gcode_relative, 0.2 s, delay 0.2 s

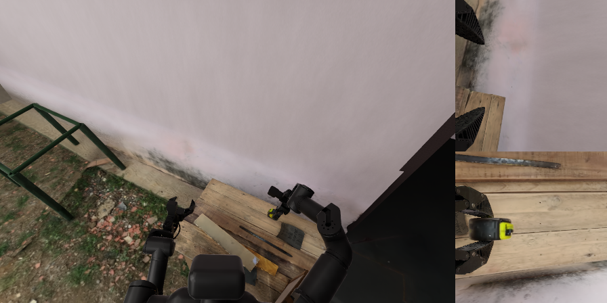R 549 -306 81, 12 23 -97, 88 -47 0, 34. L 594 237 154, 95 -11 -28, -12 -99 -1, 95. Camera -63 -33 1232, 70 2 -71, 5 -100 2

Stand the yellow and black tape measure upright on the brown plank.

T1 G91 G1 X-17.6 Y-11.0 Z7.2 A0.0 B0.0 C0.0 S0.0
